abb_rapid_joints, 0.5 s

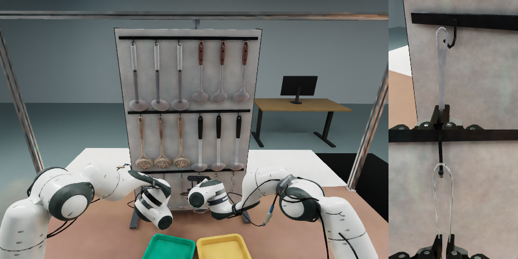R joints 27 40 23 -87 -94 131 109, 668 -18 222, 86 -4 -51, -4 -100 2, 11. L joints -41 19 1 -124 101 115 -143, 618 281 236, 87 43 -25, 44 -90 0, 6. Camera -394 -2 1057, 92 1 -38, 2 -100 0
T_ROB_R: MoveAbsJ [27.1,40.3,23.1,-87.1,-94.4,130.9,109.0], vmax, fine, tool0;
T_ROB_R: g_MoveTo 10.6;
T_ROB_L: MoveAbsJ [-41.2,18.7,0.7,-123.6,101.0,115.1,-142.7], vmax, fine, tool0;
T_ROB_L: g_MoveTo 6.3;

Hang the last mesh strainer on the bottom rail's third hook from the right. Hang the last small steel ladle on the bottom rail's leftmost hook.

T_ROB_R: MoveAbsJ [27.4,39.0,23.6,-88.5,-93.7,129.9,109.5], vmax, fine, tool0;
T_ROB_R: g_MoveTo 42.6;
T_ROB_L: MoveAbsJ [-41.0,20.2,1.4,-122.5,102.2,115.8,-142.8], vmax, fine, tool0;
T_ROB_L: g_MoveTo 0.0;
